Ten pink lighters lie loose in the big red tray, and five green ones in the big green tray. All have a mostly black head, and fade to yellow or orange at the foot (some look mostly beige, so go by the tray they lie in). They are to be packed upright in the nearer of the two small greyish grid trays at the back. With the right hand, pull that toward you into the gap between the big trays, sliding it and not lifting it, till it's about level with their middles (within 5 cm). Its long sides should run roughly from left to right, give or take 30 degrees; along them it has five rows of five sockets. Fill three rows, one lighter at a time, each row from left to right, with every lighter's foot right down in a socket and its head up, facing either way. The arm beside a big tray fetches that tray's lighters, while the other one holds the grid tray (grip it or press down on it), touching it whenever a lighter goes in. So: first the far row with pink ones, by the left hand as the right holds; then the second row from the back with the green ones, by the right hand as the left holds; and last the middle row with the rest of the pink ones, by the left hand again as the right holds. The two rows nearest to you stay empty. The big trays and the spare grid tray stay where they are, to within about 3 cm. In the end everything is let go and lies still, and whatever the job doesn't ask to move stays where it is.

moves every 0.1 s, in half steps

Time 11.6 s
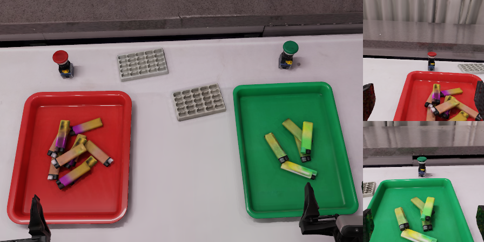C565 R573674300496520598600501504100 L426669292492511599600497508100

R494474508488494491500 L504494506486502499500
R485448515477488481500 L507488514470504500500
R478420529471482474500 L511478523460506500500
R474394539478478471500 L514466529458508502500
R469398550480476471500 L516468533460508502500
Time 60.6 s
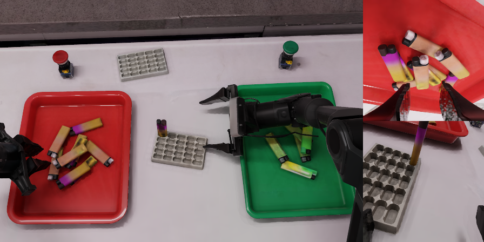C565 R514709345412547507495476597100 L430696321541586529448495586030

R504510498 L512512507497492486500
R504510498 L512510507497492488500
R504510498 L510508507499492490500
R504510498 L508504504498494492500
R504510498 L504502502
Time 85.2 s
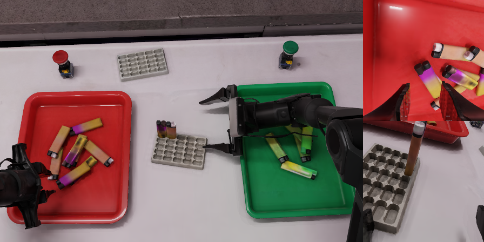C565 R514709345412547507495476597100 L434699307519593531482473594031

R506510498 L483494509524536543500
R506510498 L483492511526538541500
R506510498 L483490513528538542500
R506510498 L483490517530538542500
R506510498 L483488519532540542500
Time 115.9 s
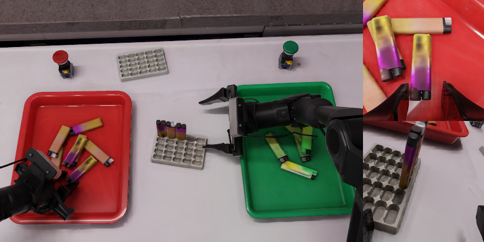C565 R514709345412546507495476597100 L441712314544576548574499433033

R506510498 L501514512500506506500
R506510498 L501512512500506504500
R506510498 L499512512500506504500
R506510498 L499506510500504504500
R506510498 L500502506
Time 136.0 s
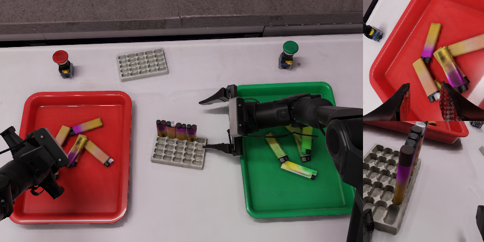C565 R514709345412546507495476597100 L435691326513572568556552435030

R506510498 L484534493479468451500
R506510498 L486532495481468451500
R506510498 L490530497481468451500
R506510498 L494526502483470449500
R506510498 L496524504485470449500
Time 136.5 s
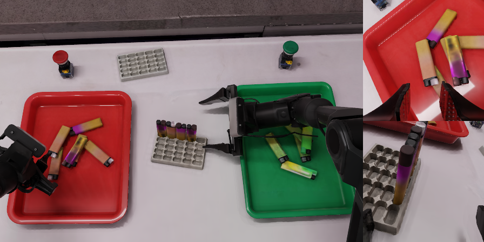C565 R514709345412546507495476597100 L427695324514576564582527450030

R506510498 L506518504488480459500
R506510498 L508518506488482459500
R506510498 L510518507488482459500
R506510498 L512516507490484461500
R506510498 L514516507490486463500
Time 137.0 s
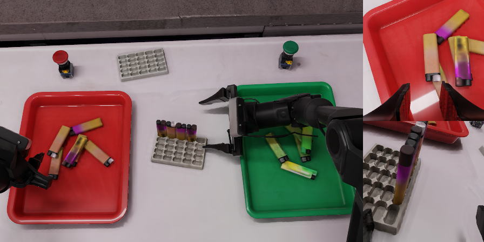C565 R514709345412546507495476597100 L424698324517577562592510462030

R506510498 L514518509490488463500
R506510498 L514520509488488463500
R506510498 L516518509490488465500
R506510498 L520512507494494472500
R506510498 L524508507497498476500
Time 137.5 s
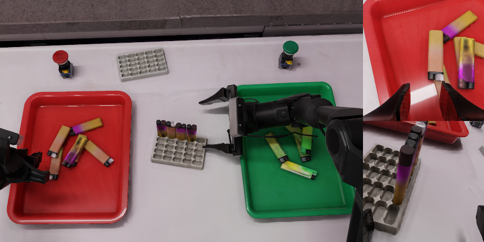C565 R514709345412546507495476597100 L422700325520578559595498470030

R506510498 L524506507499500480500
R506510498 L524504505499500482500
R506510498 L524504505499500482500
R506510498 L524504507499500482500
R506510498 L520502507501500484500
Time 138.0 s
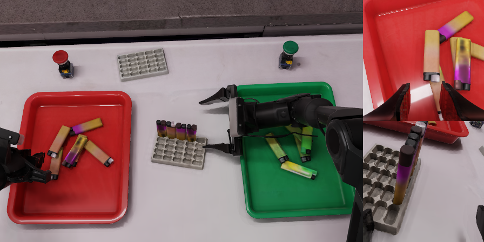C565 R514709345412546507495476597100 L424701325524578558595493470030

R506510498 L514498505501500488500
R506510498 L508498502500500494500
R506510498 L504498500
R506510498
R506510498
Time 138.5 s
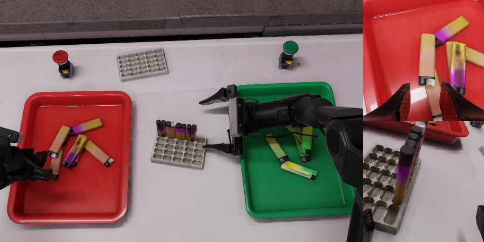C565 R514709345412546507495476597100 L425701326527577559595490470030

R506510498
R506510498 L509510513502504504504
R506510498 L519522523502508508500
R506510498 L515520521501506510500
R506510498 L509524521501504514500
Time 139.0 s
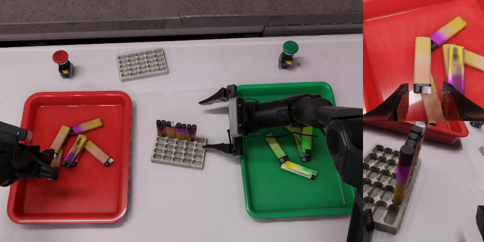C565 R514709345412546507495476597100 L428704328527577558594491468033

R506510498 L505524518499502514500
R506510498 L505526518499504514500
R506510498 L501518512499504512500
R506510498 L500516508500502508500
R506510498 L500514506498502506500
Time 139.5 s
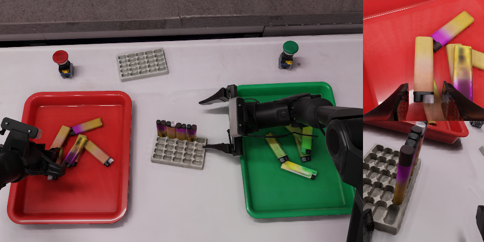C565 R514709345412546507495476597100 L429708331524579557594495466033

R506510498 L500516506498504506500
R506510498 L502516506498504506500
R506510498 L502516506498504506500
R506510498 L502514506498504506500
R506510498 L500508504498502506500
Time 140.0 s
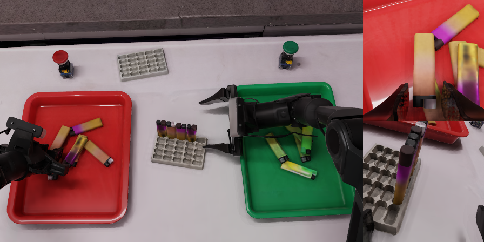C565 R514709345412546507495476597100 L429712332524580555594495466033

R506510498 L500502502500502506500
R506510498
R506510498
R506510498
R506510498
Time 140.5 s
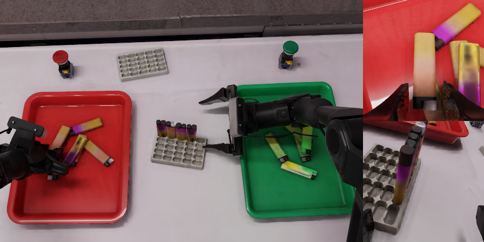C565 R514709345412546507495476597100 L429712332523581554594496466033

R506510498
R506510498
R506510498
R506510498
R506510498
R506510498
R506510498
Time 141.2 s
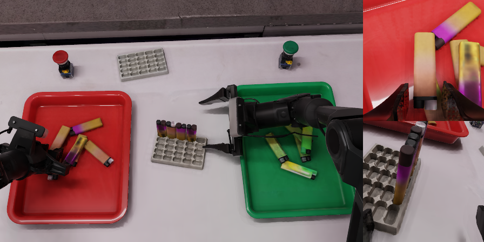C565 R514709345412546507495476597100 L429712332523581554594497465033

R506510498
R506510498
R506510498
R506510498 L500498498
R506510498 L500496498
R506510498
R506510498
R506510498
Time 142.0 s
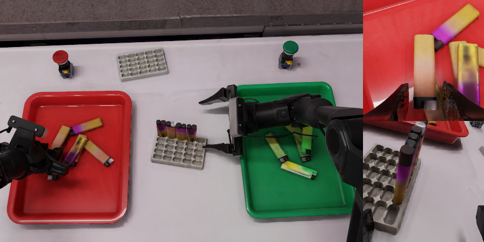C565 R514709345412546507495476597100 L429711332523581555593498465033

R506510498
R506510498
R506510498
R506510498
R506510498
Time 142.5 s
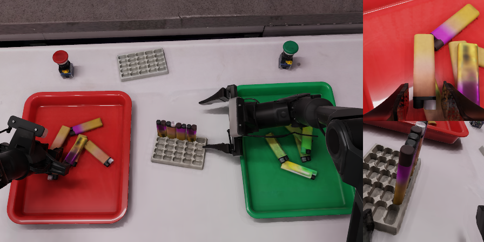C565 R514709345412546507495476597100 L429711332523581554594497465033

R506510498
R506510498
R506510498
R506510498
R506510498
R506510498 L500500500500500500493
R506510498 L500500500500500500493
R506510498 L500500500500500500486
R506510498 L500500500500500500486
R506510498 L500500500500500500487
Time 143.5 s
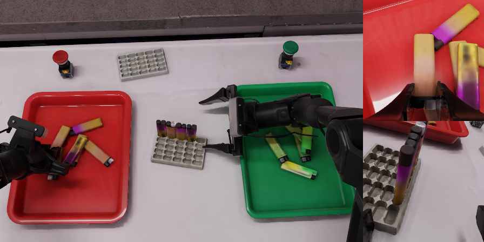C565 R514709345412546507495476597100 L429711332523581554594497465022

R506510498 L498500500500500500487
R506510498 L500500500500500500493
R506510498 L500500500500500500493
R506510498 L500492500500500500493
R506510498 L498484500
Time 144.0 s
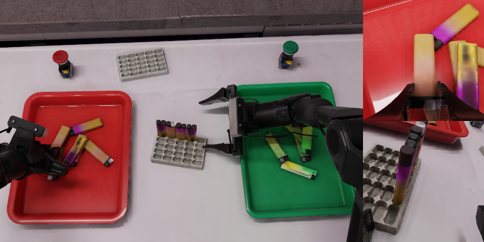C565 R514709345412546507495476597100 L429711332523581554594497465022

R506510498 L500478500
R506510498 L500474502
R506510498 L504466506507510510490
R506510498 L508460506515518523490
R506510498 L512462507518526531490
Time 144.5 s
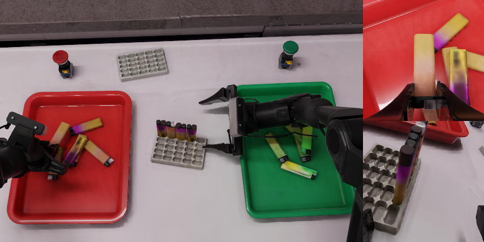C565 R514709345412546507495476597100 L431704332521580556591504460022

R506510498 L516468505518530537490
R506510498 L518476501516532537490
R506510498 L520480499516532537490
R506510498 L522480499516532537490
R506510498 L524480499516532537490
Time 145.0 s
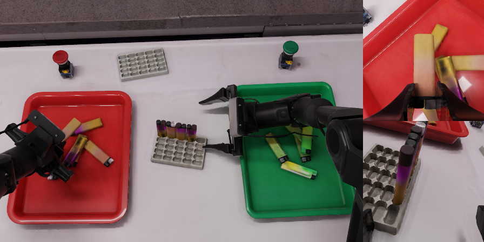C565 R514709345412546507495476597100 L435699332518577561576528442022

R506510498 L528478502514532537490
R506510498 L528480502514532537490
R506510498 L532480500514532537490
R506510498 L532480500514534539490
R506510498 L534480500514532537490
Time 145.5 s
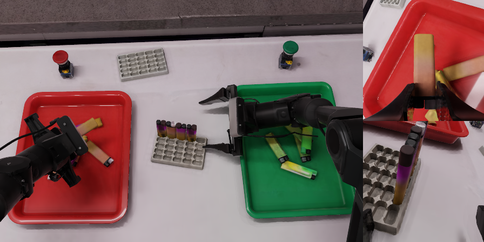C565 R514709345412546507495476597100 L444693332517574565548552429022

R506510498 L536480500514532537490
R506510498 L538480502516534539490
R506510498 L540478504516536539490
R506510498 L542476506518536539490
R506510498 L544474508520536539490
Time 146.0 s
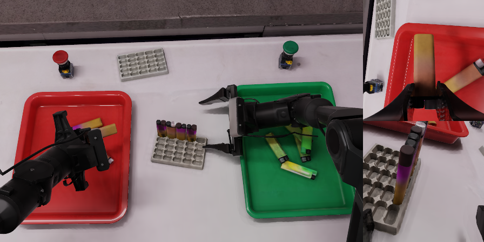C565 R514709345412546507495476597100 L455690331519572567516565426022

R506510498 L546472510520534539490
R506510498 L545470512522534541490
R506510498 L545470512522534541490
R506510498 L545472512522532539490
R506510498 L547474513520530539490
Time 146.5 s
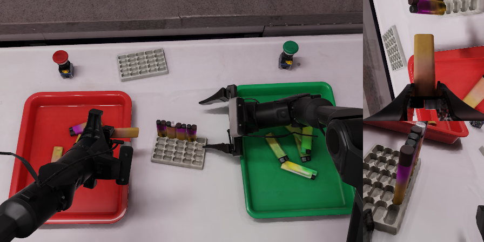C565 R514709345412546507495476597100 L467685331523567570480574436022

R506510498 L549476511520528539490
R506510498 L551482511520528541490
R506510498 L551486511520528541490
R506510498 L553486511520530543490
R506510498 L555486511520530543490
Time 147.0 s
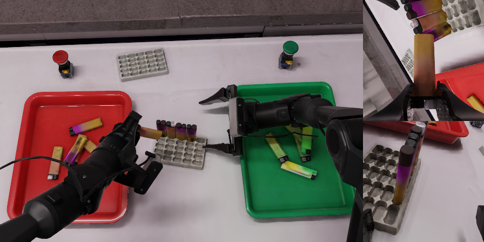C565 R514709345412546507495476597100 L480681331525564572449572453022

R506510498 L555486511520528543490
R506510498 L555486511522526543490
R506510498 L555488511522526545490
R506510498 L557488511522526545490
R506510498 L555488511521524547490
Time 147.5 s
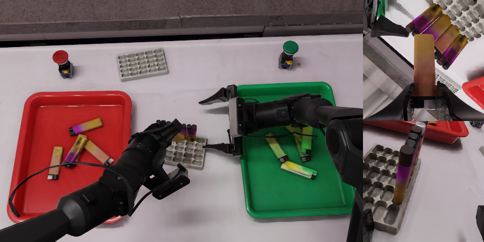C565 R514709345412546507495476597100 L494680331526563573424560475022

R506510498 L553488511523524547490
R506510498 L551490511523522549490
R506510498 L549490513523522549490
R506510498 L547490513523520549490
R506510498 L543490512523520549490
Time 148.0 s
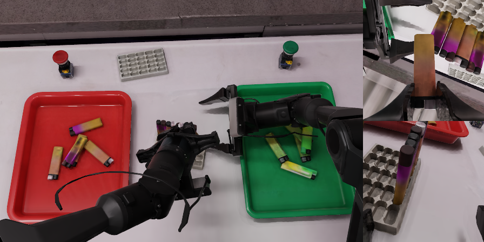C565 R514709345412546507495476597100 L506681331523562575408540495022

R506510498 L539490514523518551490
R506510498 L535490514521518551490
R506510498 L519488513518510539490
R506510498 L513486515516508537490
R506510498 L509486517516508537490
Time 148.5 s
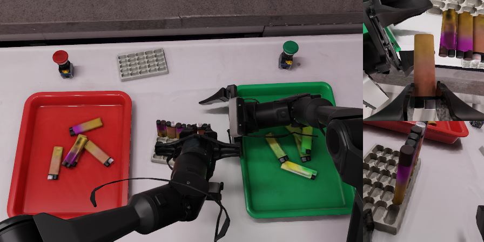C565 R514709345412546507495476597100 L515683332516562577401513511022

R506510498 L509484517516508537490
R506510498 L505488516516506533490
R506510498 L501488516514504529490
R506510498 L499488518515502527490
R506510498 L499488518513502527490
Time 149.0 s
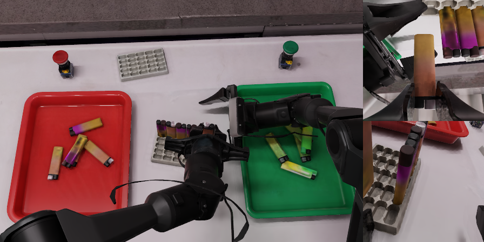C565 R514709345412546507495476597100 L518686333511562578402496517022

R506510498 L499486518513502525490
R506510498 L495480516513500519490
R506510498 L491476514511500513490
R506510498 L491472512512498509490
R506510498 L491472512512498507490
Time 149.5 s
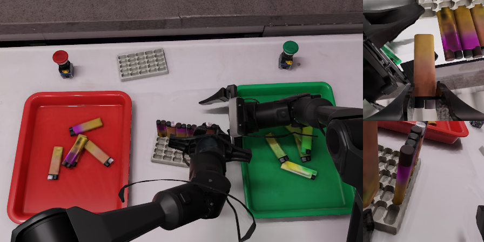C565 R514709345412546507495476597100 L518687333508562578402490519022

R506510498 L489472511512498507490
R506510498 L489472511512498507490
R506510498 L491474510512498507490
R506510498 L496478508510500505490
R506510498 L500484504
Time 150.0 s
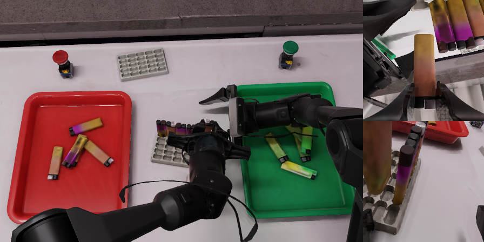C565 R514709345412546507495476597100 L517685335505559581403486517022

R506510498 L500490502
R506510498 L500492500
R506510498 L500496500
R506510498
R506510498
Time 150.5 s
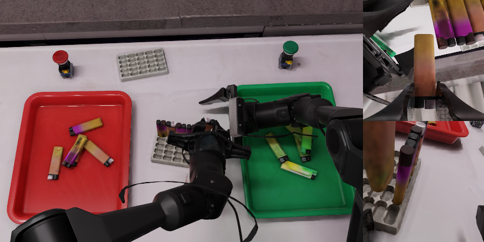C565 R514709345412546507495476597100 L517684335505558581403485517022

R506510498
R506510498 L498514500
R506510498 L498530500
R506510498 L498544502
R506510498 L498554500
R506510498 L500558500
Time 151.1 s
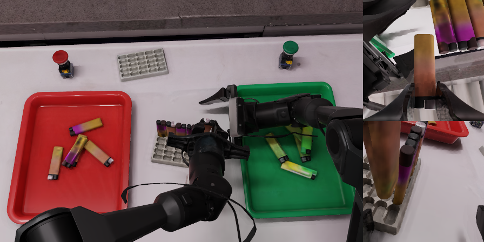C565 R514709345412546507495476597100 L517687335506556582402486516022

R506510498 L498552500
R506510498 L498546502
R506510498 L496544502
R506510498 L494538502
R506510498 L492538504
